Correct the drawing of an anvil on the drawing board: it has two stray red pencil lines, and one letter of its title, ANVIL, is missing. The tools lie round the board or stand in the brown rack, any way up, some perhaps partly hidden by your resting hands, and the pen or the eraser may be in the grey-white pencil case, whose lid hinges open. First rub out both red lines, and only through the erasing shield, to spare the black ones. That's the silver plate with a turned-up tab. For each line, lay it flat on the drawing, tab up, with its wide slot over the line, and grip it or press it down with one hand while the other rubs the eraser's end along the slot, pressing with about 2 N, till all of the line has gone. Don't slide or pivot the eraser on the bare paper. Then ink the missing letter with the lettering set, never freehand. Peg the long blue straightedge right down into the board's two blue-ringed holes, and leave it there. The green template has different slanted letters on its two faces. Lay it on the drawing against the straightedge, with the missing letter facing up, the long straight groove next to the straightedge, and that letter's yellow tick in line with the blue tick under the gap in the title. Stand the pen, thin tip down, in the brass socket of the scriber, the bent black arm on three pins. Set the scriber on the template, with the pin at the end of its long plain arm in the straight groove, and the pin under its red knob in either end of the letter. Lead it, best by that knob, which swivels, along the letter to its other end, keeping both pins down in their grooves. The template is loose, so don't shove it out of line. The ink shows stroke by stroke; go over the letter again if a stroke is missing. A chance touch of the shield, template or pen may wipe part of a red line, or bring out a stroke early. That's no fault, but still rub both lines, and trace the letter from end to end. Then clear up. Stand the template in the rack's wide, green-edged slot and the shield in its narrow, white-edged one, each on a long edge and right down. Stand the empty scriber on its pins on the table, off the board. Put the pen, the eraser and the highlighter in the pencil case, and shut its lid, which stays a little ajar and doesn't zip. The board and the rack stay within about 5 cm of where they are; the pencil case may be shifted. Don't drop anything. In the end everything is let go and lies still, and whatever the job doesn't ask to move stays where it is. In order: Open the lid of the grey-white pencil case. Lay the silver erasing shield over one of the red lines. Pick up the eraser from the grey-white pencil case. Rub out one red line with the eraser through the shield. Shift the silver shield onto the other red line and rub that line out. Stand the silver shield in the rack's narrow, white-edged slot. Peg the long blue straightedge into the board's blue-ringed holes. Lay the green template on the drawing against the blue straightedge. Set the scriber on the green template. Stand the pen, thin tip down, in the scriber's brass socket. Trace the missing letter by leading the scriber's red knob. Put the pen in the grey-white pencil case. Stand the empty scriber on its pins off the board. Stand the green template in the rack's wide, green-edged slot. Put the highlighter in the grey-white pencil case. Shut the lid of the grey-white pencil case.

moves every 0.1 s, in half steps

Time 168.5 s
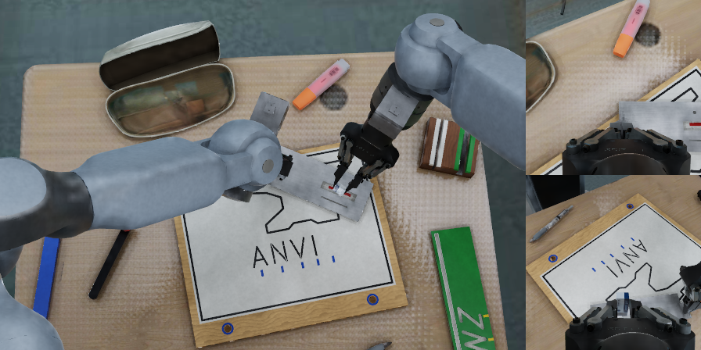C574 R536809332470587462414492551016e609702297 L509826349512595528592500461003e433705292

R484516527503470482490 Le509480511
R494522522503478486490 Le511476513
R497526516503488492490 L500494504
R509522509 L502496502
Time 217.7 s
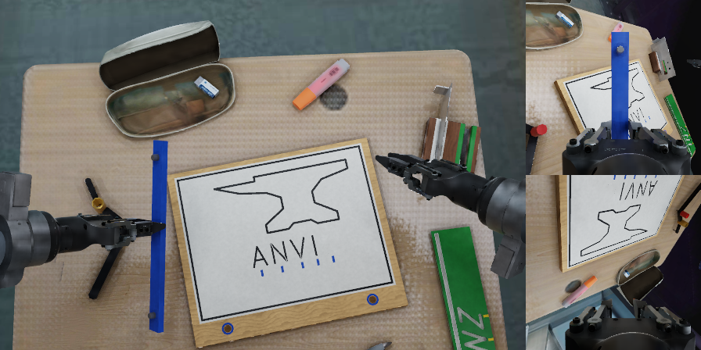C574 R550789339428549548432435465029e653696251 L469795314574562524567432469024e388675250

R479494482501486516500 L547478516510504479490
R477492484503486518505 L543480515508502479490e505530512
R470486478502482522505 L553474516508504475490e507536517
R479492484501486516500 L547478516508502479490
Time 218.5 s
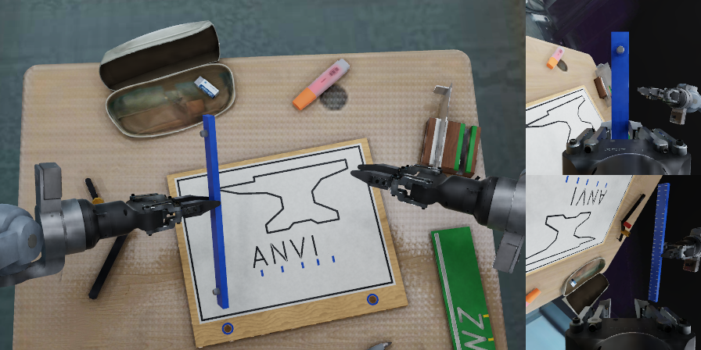C574 R540783332408526531461422451033e649703256 L489785320591532526541420457024e392685260

R470488478502482522505 L553474520510502475490
R475492482501484518500 L547480514508504479490e517546517
R479494484501486516500 L543482515508502479490e517548513
R477490482503484518500 L547478518510502477490
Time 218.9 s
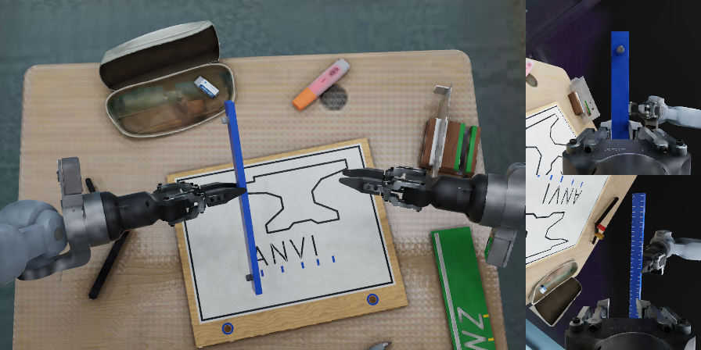C574 R534778328402510518482418446037e644709261 L501779324596512525524417450024e397695264

R475492482503484518500 L547480514510504479490
R489500493501492508500 L521490510505500488490
R490500495500494506506 L515494509503500492490
R487496489501492510506 L519490510505500490490
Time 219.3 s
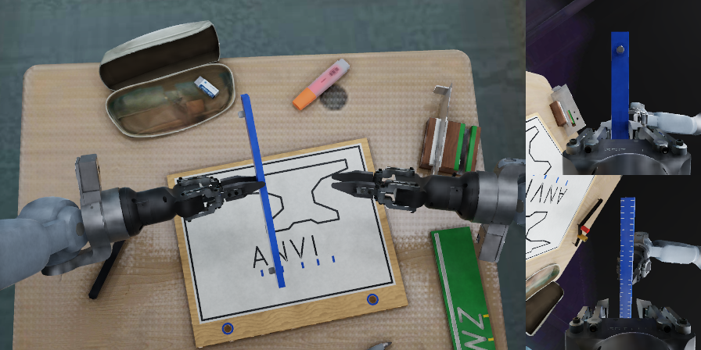C574 R531777326401502512492417444039e641712264 L506777325597503524516417447024e401700268

R485496489501492510500 L525488510505502488490
R491500491500494506500 L518492505503502492490
R494500494500496504500 L511494507502500494490e506520498
R493500491500496504500e492516497 L509492507502500494490e504520496
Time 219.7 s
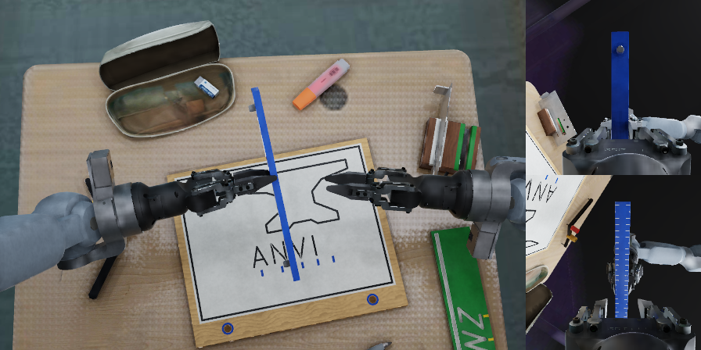C574 R529776325400496507499417444043e638715266 L511774327597495523509418444024e404704270

R493500491500496506500 L512496503502500494490
R493498491500496506500 L514494505502500494490
R492500493502496504500 L512494505502500494490
R494500496 L506496504
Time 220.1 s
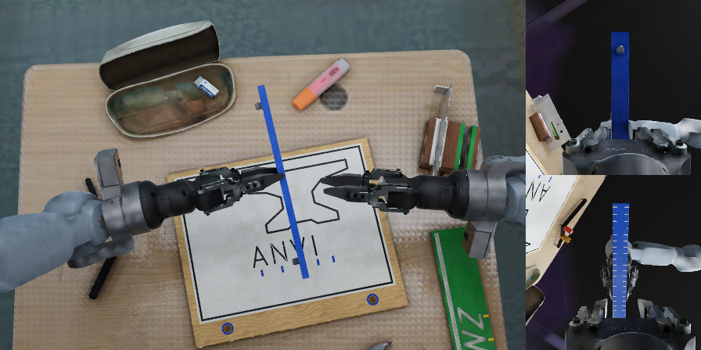C574 R527775324400493504504418443043e636718266 L513773327597491523506418442024e405707270

R496502496
R500502496
R500502496
R498502496
R498502496
R500502496
R500502496
R498502496
R498502496
R500502496
R500502496
R498502496
R498502496
R478504498
R460504499500498502500
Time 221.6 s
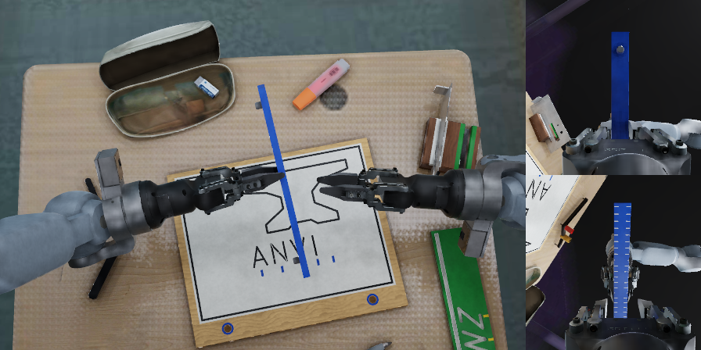C574 R525775324400493504504418443043e635718267 L513773328597491523506418442024e405707270

R458500497
R468502499
R476502500
R476498498
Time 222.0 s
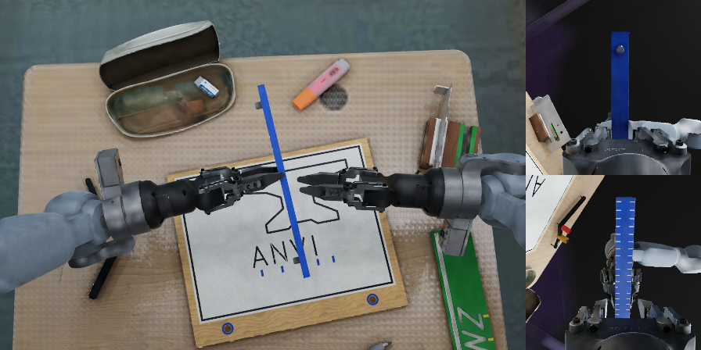C574 R519776325400492503504418443043e633720269 L513773328597491523506418442024e405707270

R480498496
R486498495
R486498497
R484496497
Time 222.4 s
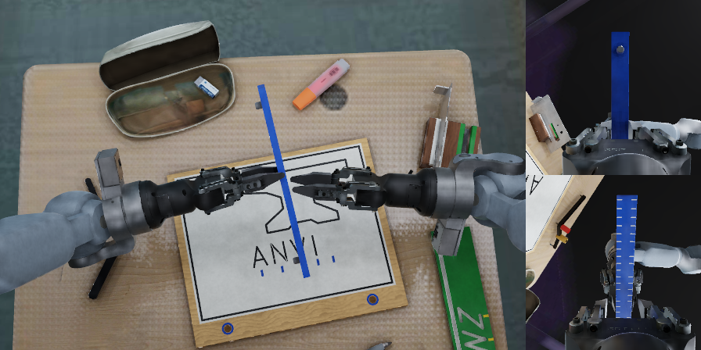C574 R516776325400492504504418443043e632721270 L513773328597491523506418442024e405707270

R480496496
R482496497
R488496497500500502468
R494496498500500502468
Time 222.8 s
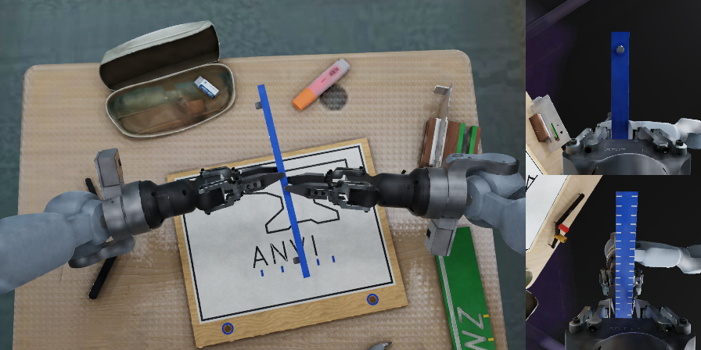C574 R514775325400492504505418443029e631721270 L513773328597491523506418442024e405707270

R496498498500498502478
R498500498500498500489
R498500496500500500489
R498500496500500500489
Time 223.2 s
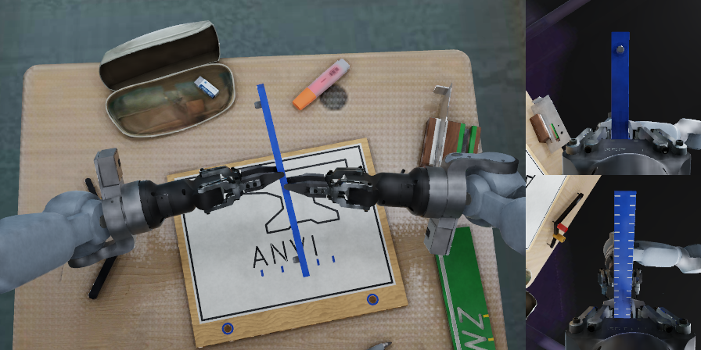C574 R514775325400492503505418443024e631722270 L513773328597491523506418442024e405707270

R496500496
R496500496
R498502496
R498502496
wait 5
L500500500500500500521
L500500500500500500521
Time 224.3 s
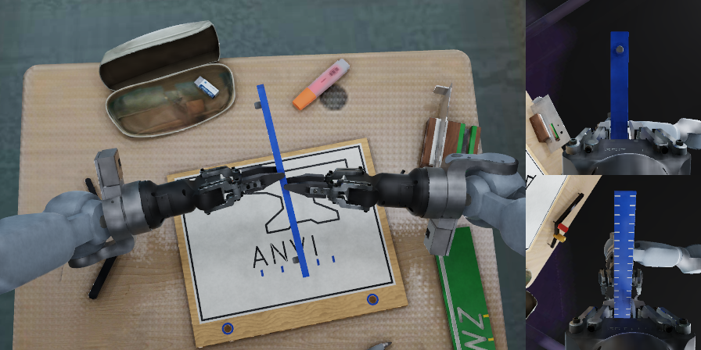C574 R514775325400492503505418443024e631722270 L513773328597491523506419442034e405707270

L500500500500500500516
hold
hold
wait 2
L480504496
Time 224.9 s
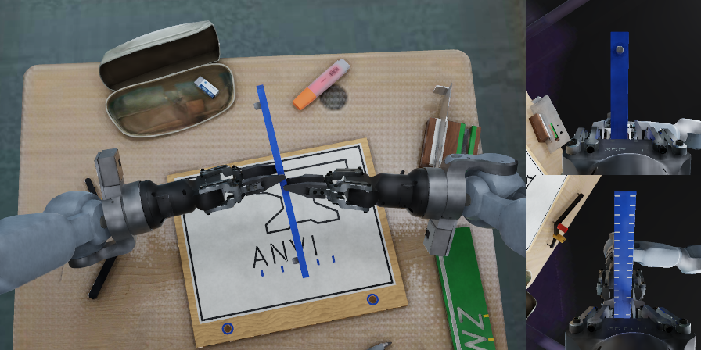C574 R514775324400492503505418443024e631722270 L513772327597490523505419442043e405707270

L464504493
L456510495
L474508496
L480506496
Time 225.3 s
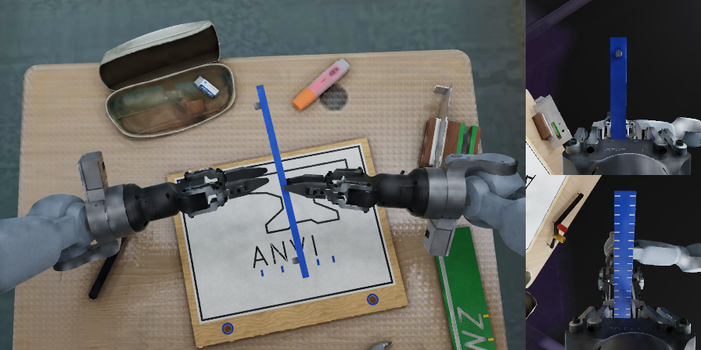C574 R514775324400492503505418443024e631722270 L508773327597491523506419442043e403706268

L478506494e489508483
L476508496e490510479
L480506500
L482502501
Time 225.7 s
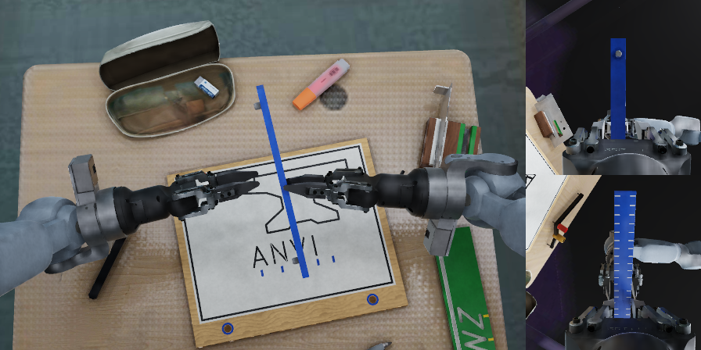C574 R514775324400492503505418443024e631722270 L504774325597491523505419442043e402707265

L482504499
L482504497
L486504497
L490504499
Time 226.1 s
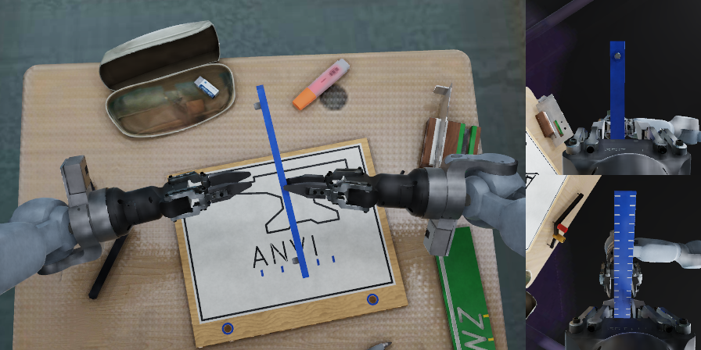C574 R514775324400492503505418443024e631722270 L502773325597490523506419442043e401707264

L496506500e499508492
L496506500e499508492
L496504502
L496502502
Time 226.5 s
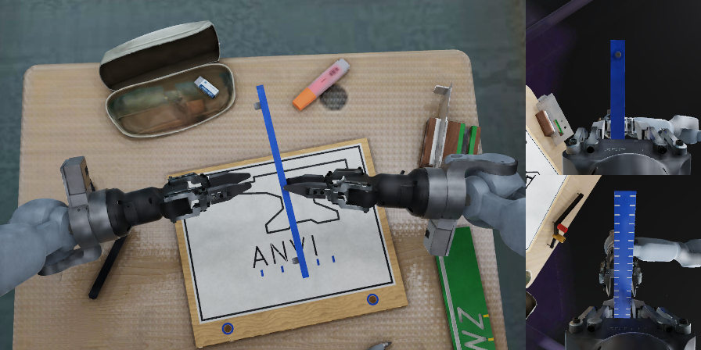C574 R514775324400492503505418443024e631722270 L501774325597491523506419442043e400707263

L496502502
L496502502
L496502502
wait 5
R501512490507494491490 L471508506503500512500
R504524478516488481490 L443514512506500527500
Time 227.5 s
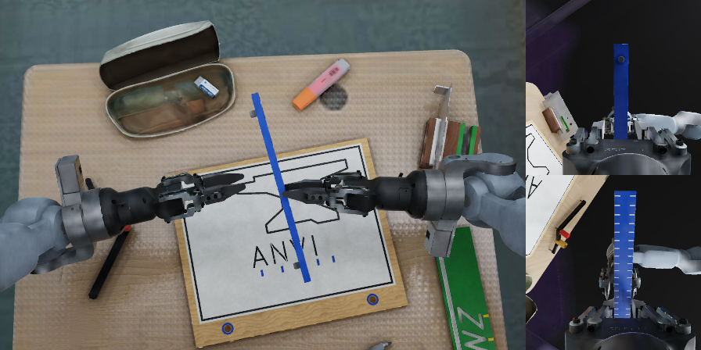C574 R513778322400496499503419441024e631721271 L497776326597497523511420441043e399705262

R505516486515490483490 L445508514506498523500
R507516487515490483490 L451504510508500523500
R506522478518488479490 L445512508508502529500
R507516487515490485490 L449504514506498523500e476474470
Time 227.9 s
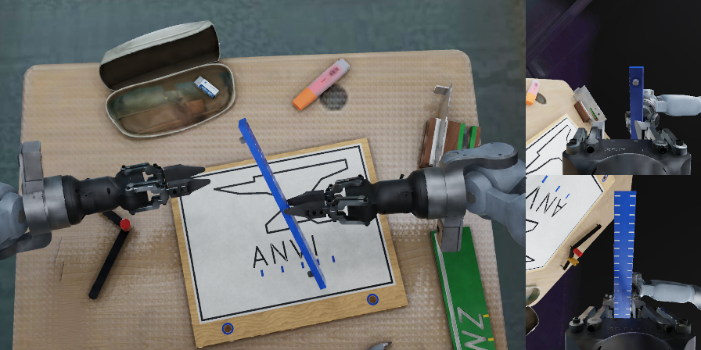C574 R514782317401510491499427432024e633716272 L484778328596515523526427437043e393696258

R505514484515490485490 L453506510506500523500e478480468
R506524480518488479490 L443510510508500527500
R505516484513490483490 L449504516508498521500
R505514484513490485490 L453504512508500523500
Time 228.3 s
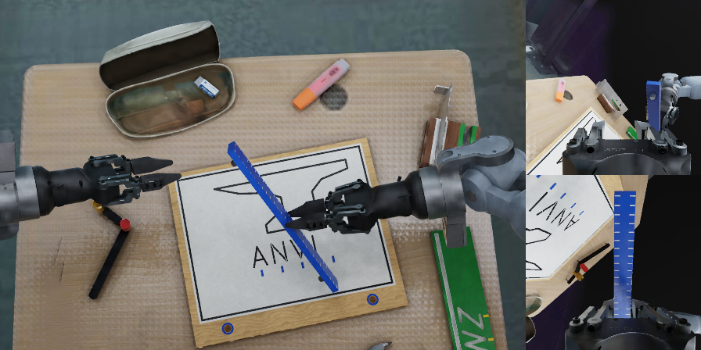C574 R515787313404523485496435424024e634712273 L473781330592530525539436434043e390692252

R508524479518488479490 L443514508508502529500
R505516484515490483490 L449504512506500523500
R503512484515490485490 L453506510506500523500
R508524479518488479490 L443512512508500527500
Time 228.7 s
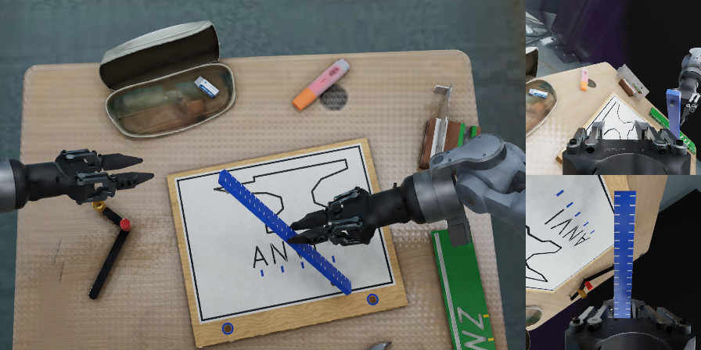C574 R516792309410539481494445417024e635708274 L461784333585546526550448431043e387687248

R505516482513490483490 L451506512508498523500e488490473
R503514484513488485490 L451508510506500523500e490494471
R506522480518486481490 L445508512508500527500
R503516484515490485490 L453506512508500523500
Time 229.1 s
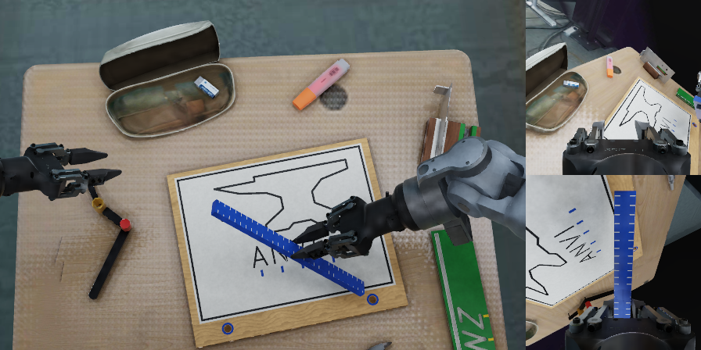C574 R517797304417552478496455411024e636705275 L449787335574560530559463429043e385684243

R503514482515490485490 L455504512508500521500
R508524481518488479490 L443512512508500527500
R503516482513490483490 L449508510506500523500
R502514480513488485490e500496500 L455506510506500523500
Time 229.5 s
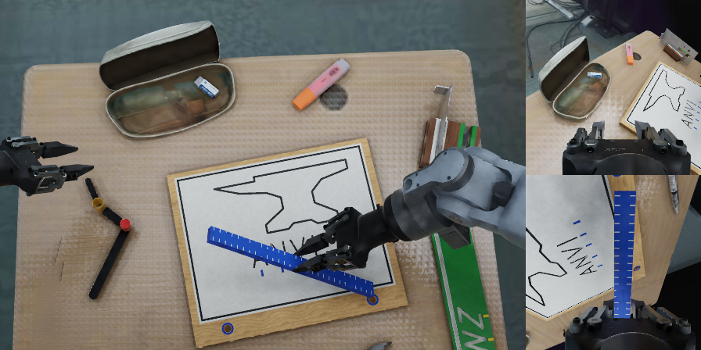C574 R518802300427565478498465406024e636703277 L438789338562571533565477427043e384682240

R504522478518486481490e498498504 L443510512508500529500
R499514482515490485490 L453506508506500523500
R500516478515488485490 L455506510506500521500
R504522480518486479490 L443512512508500527500e495504482
